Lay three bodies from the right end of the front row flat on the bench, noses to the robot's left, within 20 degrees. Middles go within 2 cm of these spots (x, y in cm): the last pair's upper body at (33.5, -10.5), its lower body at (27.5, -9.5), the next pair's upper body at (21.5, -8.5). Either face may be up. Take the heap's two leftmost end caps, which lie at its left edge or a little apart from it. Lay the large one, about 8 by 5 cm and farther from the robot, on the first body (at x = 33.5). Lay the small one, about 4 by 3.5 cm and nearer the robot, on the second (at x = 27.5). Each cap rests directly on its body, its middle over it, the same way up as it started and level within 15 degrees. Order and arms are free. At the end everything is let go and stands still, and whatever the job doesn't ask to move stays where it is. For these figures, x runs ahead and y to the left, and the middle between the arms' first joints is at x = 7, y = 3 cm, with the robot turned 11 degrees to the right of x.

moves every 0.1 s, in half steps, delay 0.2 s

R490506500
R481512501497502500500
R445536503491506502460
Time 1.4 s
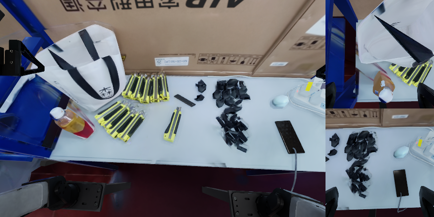C564 R592560298505587550600500491098 L413565309505589545600498495098

R415552506487510502460
R386572507482516503471
R379580508481524501492
R377584512480532503500
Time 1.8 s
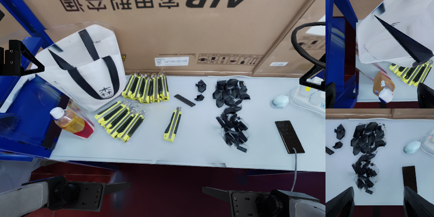C564 R580568298502591542600501494058 L413565309505589545600498495098

R379590518480536503500
R378594521480538503500
R374594519480536503500
R370592517479536505500
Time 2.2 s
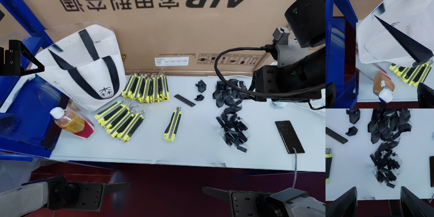C564 R557582298503596528600500490053 L413565309505589545600498495098

R368592516479534505500
R360588516482532509500
R353584517482530513500
R362586512482526513500
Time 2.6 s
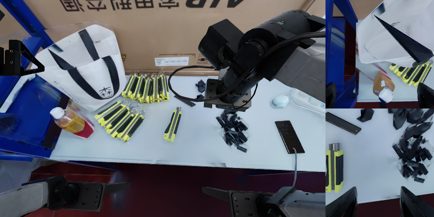C564 R536599299507599513598496479053 L413565309505589545600498495098

R376588510482524513500
R412576506486520511500
R442560503490514507500
R470538500496510505500
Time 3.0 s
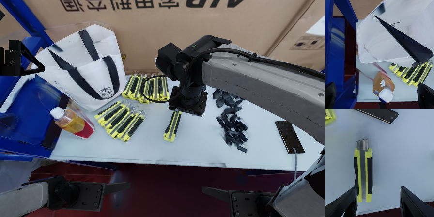C564 R515615302503600503595498470053 L413565309505589545600498495098

R483524500498506504500
R490516497
R498516491
R502514489495502496500
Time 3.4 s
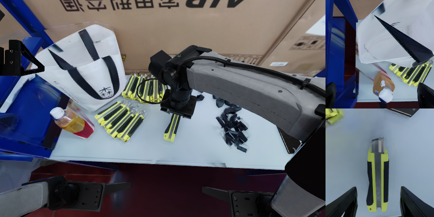C564 R510621303499600502594502465053 L413565309505589545600498495098

R503514488495500496500
R503514488494500495500
R503512488494500495500
R504510489495500496500
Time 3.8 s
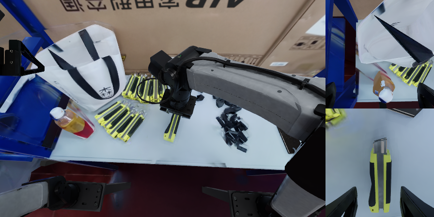C564 R509621303498600503594503465053 L413565309505589545600498495098

R503506490
R504502492
R504502495
R502502496
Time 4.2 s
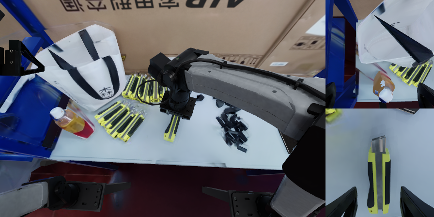C564 R509622303499600501594501465053 L413565309505589545600498495098

hold
hold
hold
hold
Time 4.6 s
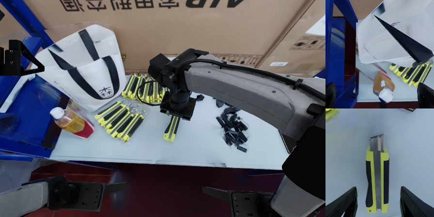C564 R509623302500600500594500465053 L413565309505589545600498495098

R496506495
R493512490
R489524486
R483532488
R485542496505502504500
R486546505506502505500
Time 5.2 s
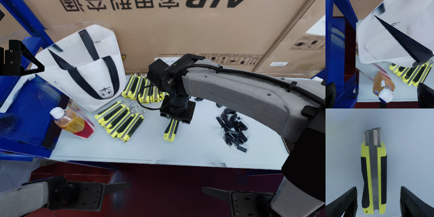C564 R510625299502600499594498465053 L413565309505589545600498495098

R488548511506502505500
R489548516506502505500
R488538517506502505500
R488528517506500505500
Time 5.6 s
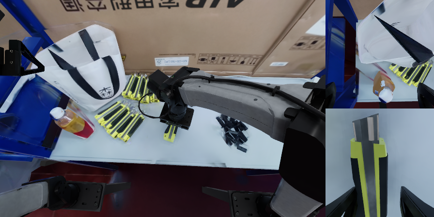C564 R509633297502600498594497465053 L413565309505589545600498495098

R489514516506500505500
R491506514505500504500
R493502510
R494500509
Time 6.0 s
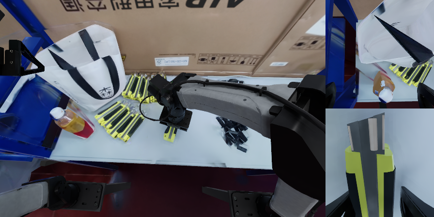C564 R509637298501600499594499465053 L413565309505589545600498495098

R494500509
R494500509
R494500509
R496500508
R498498507
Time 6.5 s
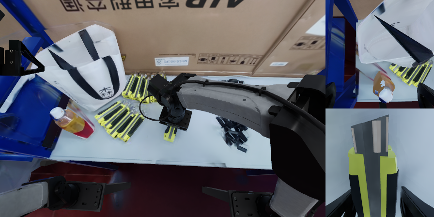C564 R508637298501600500594499465053 L413565309505589545600498495098

R498496507
R499496506
R498496504
R498496504
R498496504
R500498503
hold
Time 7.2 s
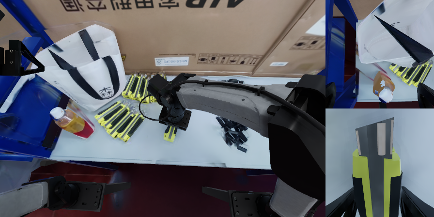C564 R508637299500600500594500465053 L413565310504589545600498495098

hold
hold
R503500500500500500460
R503500500500500500460
R503500500500500500467
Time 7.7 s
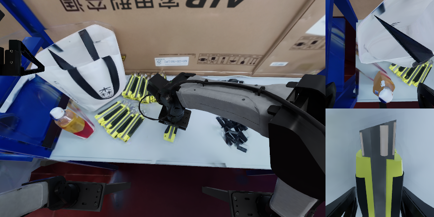C564 R507637299500600501594500465043 L413565310504589545600498495098

R502500499500500500470
R502500499500500500470
R502500499500500500470
R498476504
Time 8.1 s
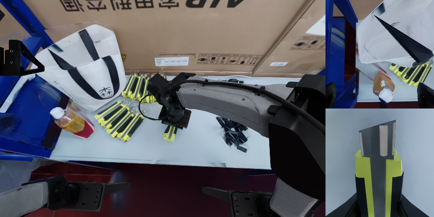C564 R508637299500600501594500465032 L413565310504589545600498495098

R495450506
R495436506500498500490
R497432502501494502490
R511446492499468498490
R522454483499444498490
R527456483500406500490
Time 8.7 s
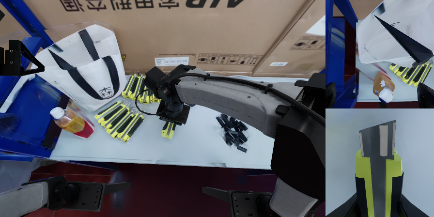C564 R506632300500600501594500466032 L413565310504589545600498495098

R530458480502378503490
R541468477501358502490
R543476478503348500490
R541478482504344502490
